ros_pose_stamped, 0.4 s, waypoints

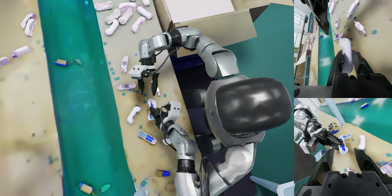R 234 -134 137, 13 89 -45, 76 -38 -53, 50. L 217 -73 90, 36 -74 -57, -75 14 -65, 22. Camera 266 48 864, -3 -21 -98, -99 16 0
right_pose: {position: {x: 0.2335, y: -0.1343, z: 0.1373}, orientation: {x: -0.785, y: -0.327, z: -0.270, w: 0.451}}
right_gripper: {position: 0.0500}
left_pose: {position: {x: 0.2174, y: -0.0728, z: 0.0899}, orientation: {x: 0.467, y: -0.753, z: 0.462, w: 0.050}}
left_gripper: {position: 0.0222}

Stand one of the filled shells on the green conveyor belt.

right_pose: {position: {x: 0.2338, y: -0.1346, z: 0.1371}, orientation: {x: -0.787, y: -0.328, z: -0.270, w: 0.448}}
right_gripper: {position: 0.0491}
left_pose: {position: {x: 0.2359, y: -0.0749, z: 0.1066}, orientation: {x: 0.326, y: -0.806, z: 0.494, w: 0.014}}
left_gripper: {position: 0.0000}
